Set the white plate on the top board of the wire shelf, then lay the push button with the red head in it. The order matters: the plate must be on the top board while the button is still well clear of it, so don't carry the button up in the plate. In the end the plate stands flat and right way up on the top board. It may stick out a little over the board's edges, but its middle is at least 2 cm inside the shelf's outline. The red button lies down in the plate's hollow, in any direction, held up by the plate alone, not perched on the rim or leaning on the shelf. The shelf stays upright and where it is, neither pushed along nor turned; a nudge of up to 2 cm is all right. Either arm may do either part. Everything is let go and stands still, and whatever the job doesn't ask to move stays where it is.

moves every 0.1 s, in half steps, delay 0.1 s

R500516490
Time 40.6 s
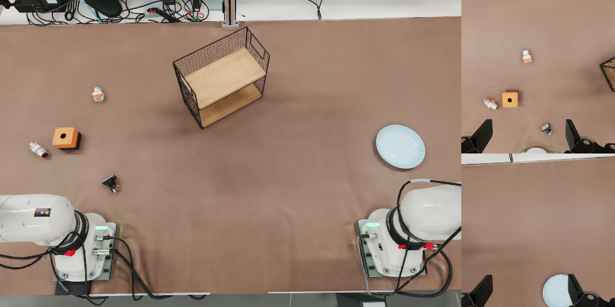C568 R630629427503599512600497497089e631585301 L368626401498600498600502504089e368583288

R498532482498502496500
R499558466498502492500
R499574452498504490500
R499596432498506484493
R500608414498506480493
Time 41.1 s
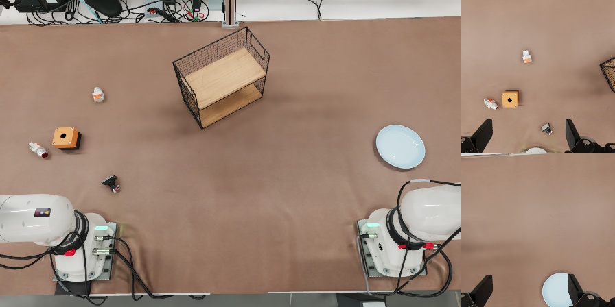C568 R630638425505599508600495497089e630585299 L368626401498600498600502504089e368583288

R500626398499508476483
R500640388499508472490
R503648384497508470481
R503652384497508470490
R505650386497508468481
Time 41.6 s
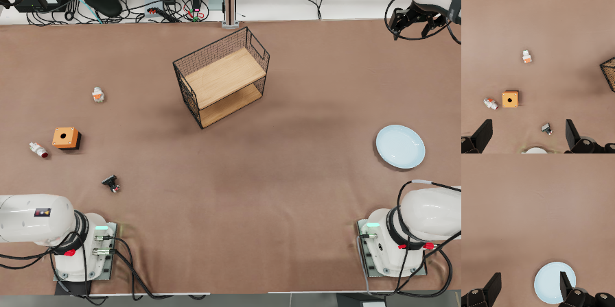C568 R629665410520598502598480493069e629583289 L368626401498600498600502504089e368583288

R506648390499508468489
R508646394499508470481
R508644398499508470489
R510644400499508472481
R510646406499506472490
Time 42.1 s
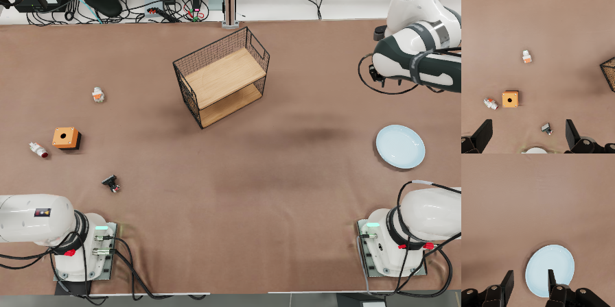C568 R629695390539592495592461489044e626583286 L368626401498600498600502504089e368583288

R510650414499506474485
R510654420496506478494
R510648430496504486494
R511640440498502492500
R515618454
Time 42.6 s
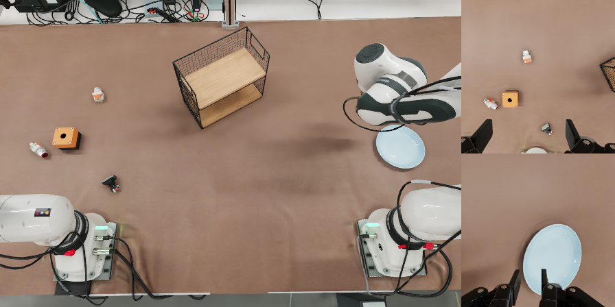C568 R631723373552585491584448487029e625584294 L368626401498600498600502504089e368583288

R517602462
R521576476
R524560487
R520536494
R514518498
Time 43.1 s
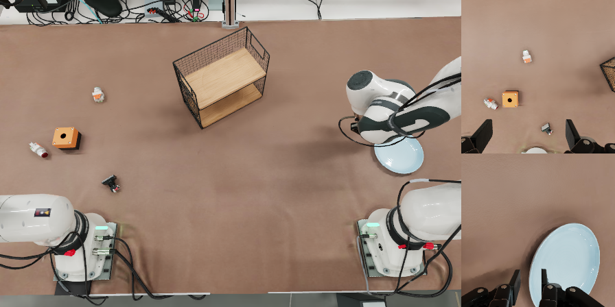C568 R633740367553584491584447488029e626587306 L368626401498600498600502504089e368583288

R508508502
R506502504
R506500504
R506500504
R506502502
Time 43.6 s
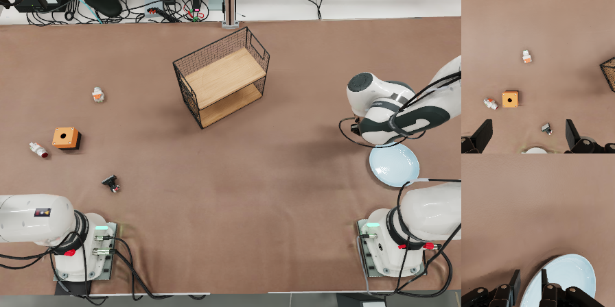C568 R633741367552585491584447487029e626587308 L368626401498600498600502504089e368583288

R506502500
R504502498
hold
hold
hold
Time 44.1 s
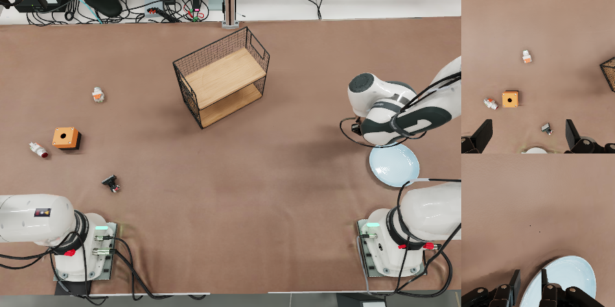C568 R634742367552585491584447487029e627587308 L368626401498600498600502504089e368583288

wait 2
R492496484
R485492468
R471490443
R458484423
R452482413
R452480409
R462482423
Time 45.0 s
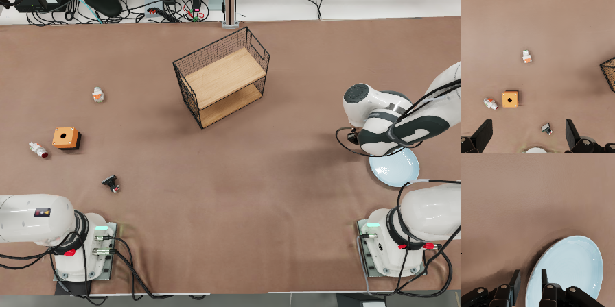C568 R629744356552585490584447488029e625587305 L368626401498600498600502504089e368583288

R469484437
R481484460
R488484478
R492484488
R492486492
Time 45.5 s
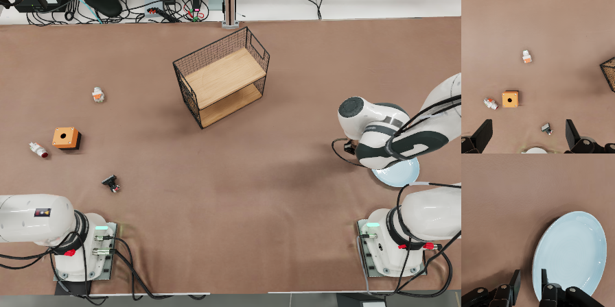C568 R625743348553584492584446488029e623585299 L368626401498600498600502504089e368583288

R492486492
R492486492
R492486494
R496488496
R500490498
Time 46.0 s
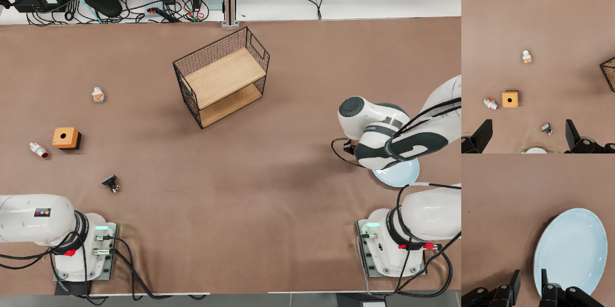C568 R624743347552585491584447486029e623585297 L368626401498600498600502504089e368583288

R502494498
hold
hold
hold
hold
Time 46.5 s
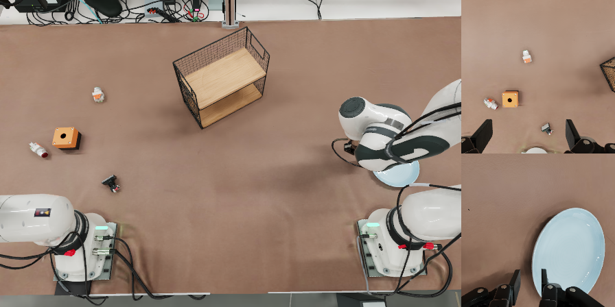C568 R624741347552585492584447486029e623584295 L368626401498600498600502504089e368583288

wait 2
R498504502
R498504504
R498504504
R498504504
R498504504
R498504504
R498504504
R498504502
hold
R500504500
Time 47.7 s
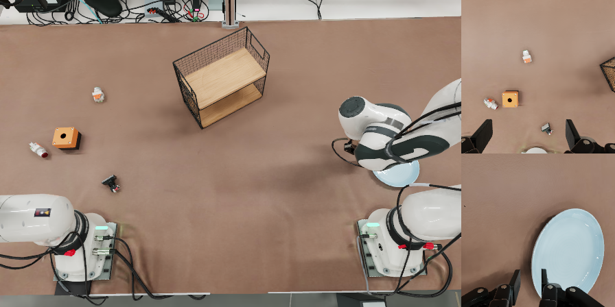C568 R624741347552585492584447487029e623584295 L368626401498600498600502504089e368583288

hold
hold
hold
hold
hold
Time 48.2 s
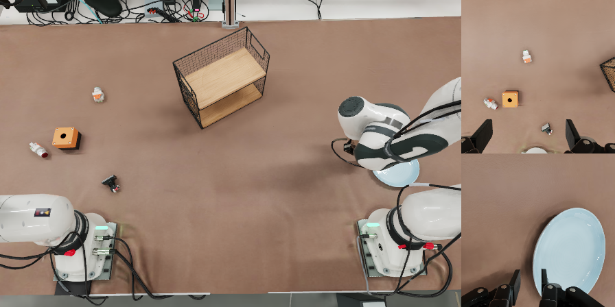C568 R624742347552585491584447487029e623585296 L368626401498600498600502504089e368583288

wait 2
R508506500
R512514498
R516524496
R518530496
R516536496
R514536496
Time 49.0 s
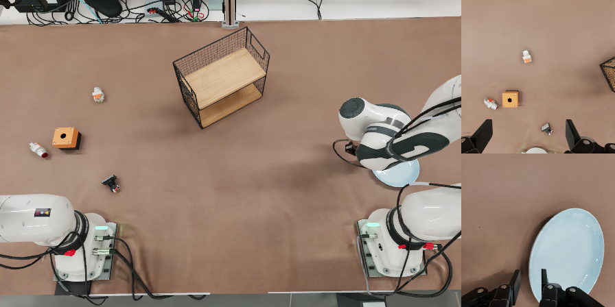C568 R627744347554584491583446488029e623585299 L368626401498600498600502504089e368583288

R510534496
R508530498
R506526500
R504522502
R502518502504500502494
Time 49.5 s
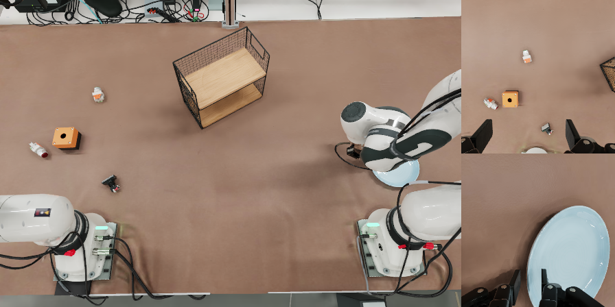C568 R630748346554584490583446488029e624587305 L368626401498600498600502504089e368583288

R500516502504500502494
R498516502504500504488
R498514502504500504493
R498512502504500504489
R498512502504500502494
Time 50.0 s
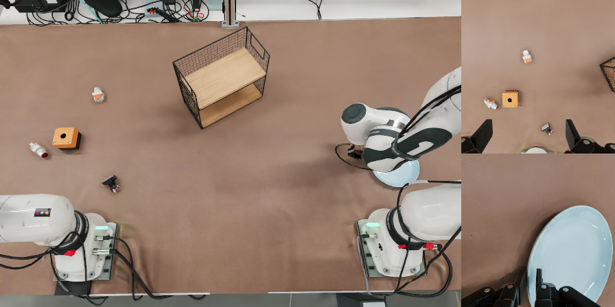C568 R630750345554584490583446488017e624587307 L368626401498600498600502504089e368583288

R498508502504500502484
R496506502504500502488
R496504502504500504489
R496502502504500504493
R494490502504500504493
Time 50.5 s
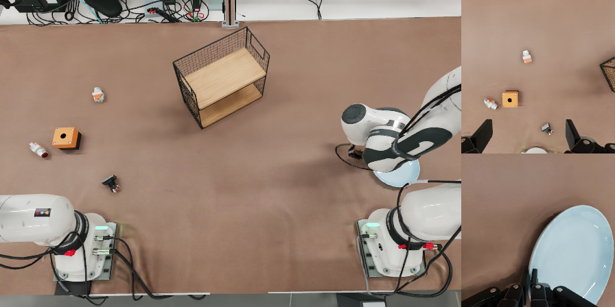C568 R631750345554584490583445488008e624587307 L368626401498600498600502504089e368583288

R494476502504500504493
R484454498 L492512494500498500500
R476432495 L482526488500494500500
R456408491506492500493 L466548477500490500500
R444390487508484498493 L455562467502484500500
R418378482510470498494 L441580451504478500494
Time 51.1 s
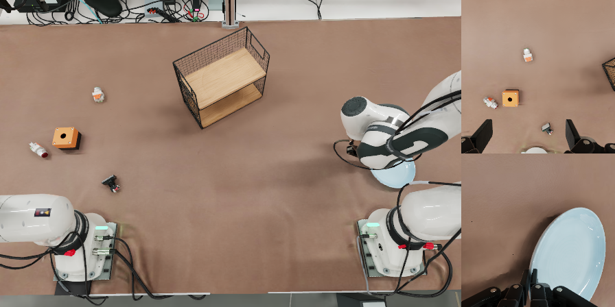C568 R626745345551585487584447487007e624586300 L366631401498600497600502506089e367583287

R402374480510460498494 L431590436506472500494
R386380483510450498494 L424606422506466500490
R374386489510444500494 L418618414506462500495
R362398501508440500494 L414626410506458500492
R354406509504438500494 L414630408506456500500
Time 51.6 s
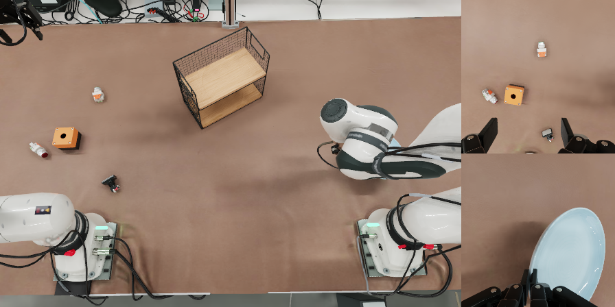C568 R604726344553585503584447509007e623583276 L352650393499600496597502524079e367582279

R350418519502436500494 L414630410506456502492
R345428523500436502494 L416630412508454502500
R343436531500434500494 L416628416508454504492
R341444539500432498494 L416628416506454504500
R337456546500430496494 L416626418506456504493
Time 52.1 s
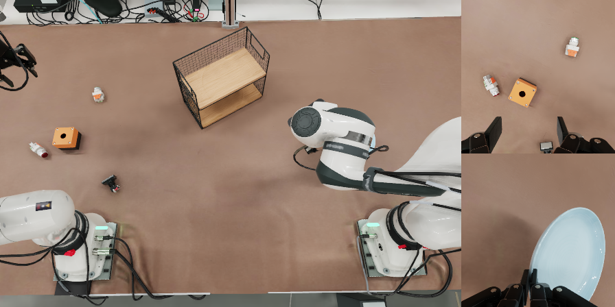C568 R574711348545585526575448541007e623584272 L335677381501600497586500551069e367582271

R333464550498430496494 L416626420504458506500
R329474558498430498494 L416626422504460506495
R325478562498432498494 L416630428504460506500
R325484566498432500494 L417632434502464504500
R322486568498434500494 L419636440500468504500
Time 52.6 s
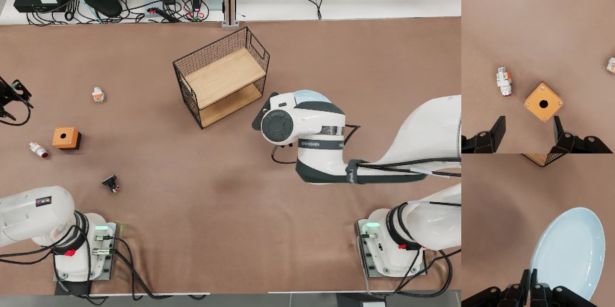C568 R545704358531584544550446568007e617584283 L320701367502600500570499572062e365583271

R322490572498436500494 L427630450500478504500
R324492576498438500494 L435624459498488506500
R326496578498444500494 L449608469498496504500
R330500580500448500494 L459594475
R344506579500462500494 L468572483
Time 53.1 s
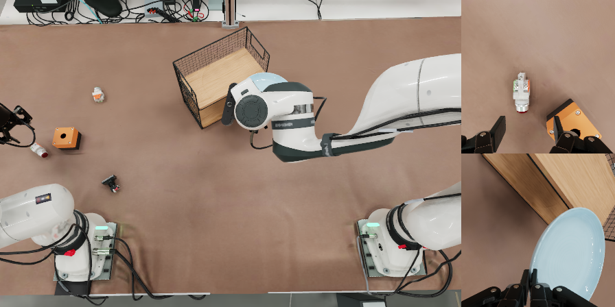C568 R516702373514585551520447582007e608590302 L308724358501600500560499580062e359583283

R356508575500474502494 L478558490
R380510567500484502494 L488534496
R397508562502490500494 L492518500
R419504548504492498494 L496506502
R433500539504494498494 L496500502
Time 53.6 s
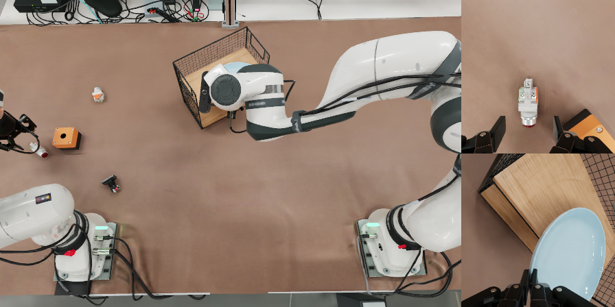C568 R497705387507586551511449585007e598600319 L306734356500600498561502580062e355585291

R452496521504494500494 L496498502
R464492509504494500494 L496498502
R474490501506492500494 L496498500
R478488498506492500494
R478488498506492500494
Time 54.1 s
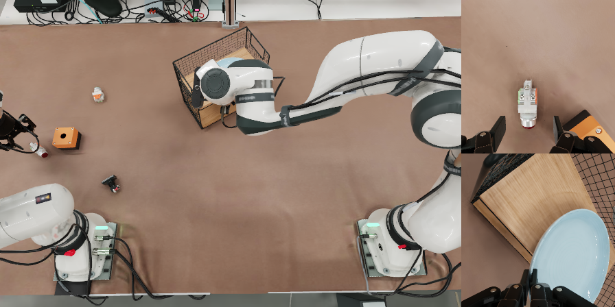C568 R492707391507586551511449585007e594605323 L305733357500600499561500579062e355585291

R478486496504494500494
R480488496504494500494
R486490500
R494494502
R500498504
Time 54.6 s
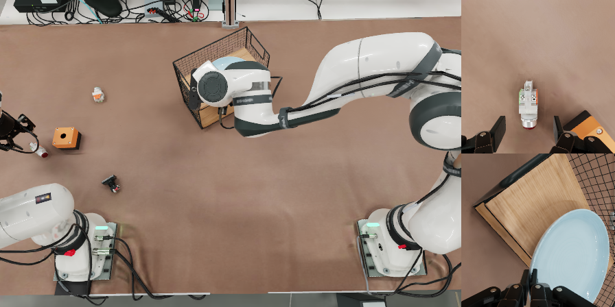C568 R490705390506585553508447584007e593605322 L305733357500600500561500579062e355585291

R502500502
hold
hold
hold
R496506502 L500508500
R494510504 L498514498
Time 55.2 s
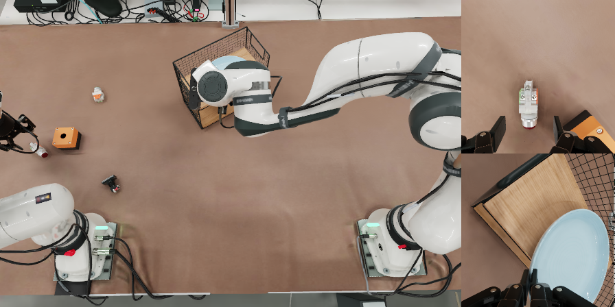C568 R490705390506585553508447584007e593605322 L305734357500600500561500579062e355585291

R492516506 L496524496
R490520506 L494532496
R488522506 L492542496
R488522504 L490548496
R490520502 L490550498
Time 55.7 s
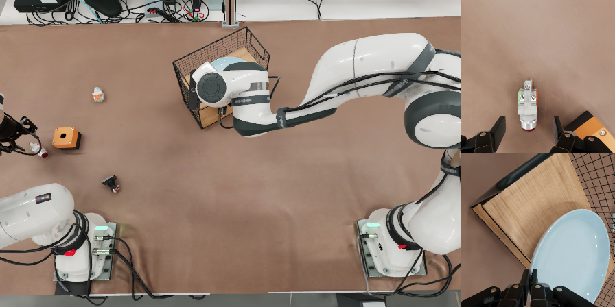C568 R489708391506585553507447584007e592607323 L305736356500600501561499579062e354585293

R492522500 L492550500
R494522500 L492548500
R496522500 L494546504
R496520498 L496540506
R496518498 L496538508
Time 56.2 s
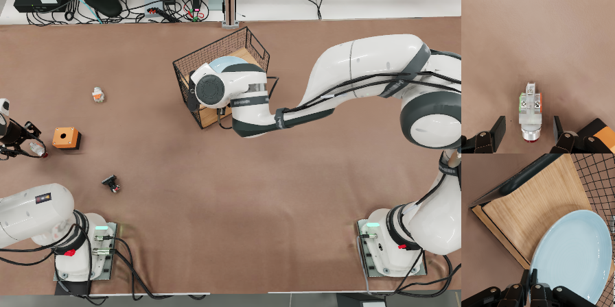C568 R488709392506584554506446584007e591608324 L305743355500600501560499580062e352587299

R496516498498504504522 L496534508
R496514498498504504522 L496532510
R498510498498504504522 L494528510
R498504498498504502512 L494526510
R498480490 L492522510
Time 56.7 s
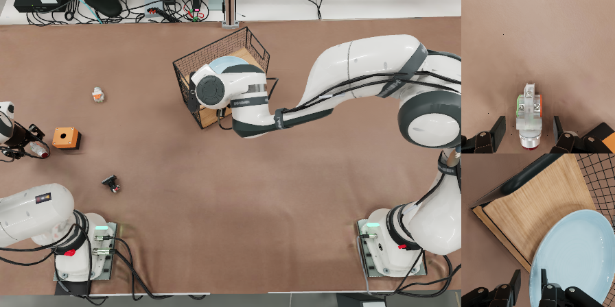C568 R488711392506585553507447584029e591608324 L305748354500600501560499580062e350589303

R500460480 L492520512
R517438466 L492516512498500500488
R537418455 L492514512498500500488
R577402450496508502500 L492512514498500500460
R617396447492512502500 L492510514498500500460
